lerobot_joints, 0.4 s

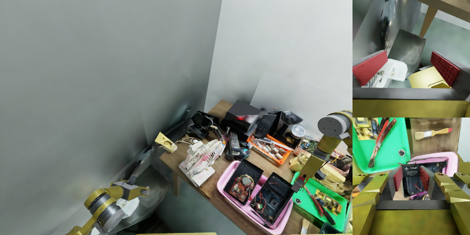R joints -78 61 -106 105 40 -117 -15, 338 -527 125, -21 4 -98, -62 77 17, 36. L joints -70 -97 138 -109 30 73 -23, 383 178 28, 45 -17 -88, -34 -94 1, 83. Torso joints 268. Base. Camera 62 0 857, 68 -1 -73, -2 -100 0
{"right_j1.pos": -77.6, "right_j2.pos": 61.0, "right_j3.pos": -106.1, "right_j4.pos": 104.7, "right_j5.pos": 40.2, "right_j6.pos": -117.2, "right_j7.pos": -14.9, "right_grip.pos": 43, "left_j1.pos": -70.0, "left_j2.pos": -97.1, "left_j3.pos": 138.1, "left_j4.pos": -109.2, "left_j5.pos": 30.0, "left_j6.pos": 73.4, "left_j7.pos": -22.7, "left_grip.pos": 100, "t1.pos": 268.0, "forward.pos": 0.0, "left.pos": 0.0, "turn_left.pos": 0.0}

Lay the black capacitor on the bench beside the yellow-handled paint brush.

{"right_j1.pos": -91.9, "right_j2.pos": 58.8, "right_j3.pos": -103.7, "right_j4.pos": 118.3, "right_j5.pos": 37.4, "right_j6.pos": -117.5, "right_j7.pos": -21.0, "right_grip.pos": 29, "left_j1.pos": -70.0, "left_j2.pos": -97.1, "left_j3.pos": 138.1, "left_j4.pos": -109.2, "left_j5.pos": 30.0, "left_j6.pos": 73.4, "left_j7.pos": -22.7, "left_grip.pos": 100, "t1.pos": 268.0, "forward.pos": 0.0, "left.pos": 0.0, "turn_left.pos": -0.1}
